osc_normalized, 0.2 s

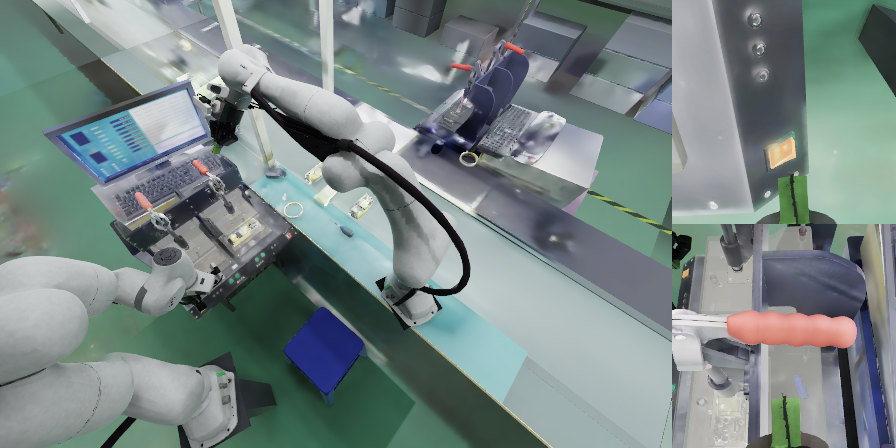R 626 59 370, -24 68 -70, 94 35 2, 0. L 275 337 23, -4 17 -98, -95 -32 -2, 0. Camera -204 11 1035, 47 -24 -85, -45 -89 0

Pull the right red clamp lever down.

[0.019, 0.036, -0.037, 0.002, -0.001, -0.005, 1.00, 0.001, 0.002, 0.002, 0.000, 0.000, 0.000, 1.00]
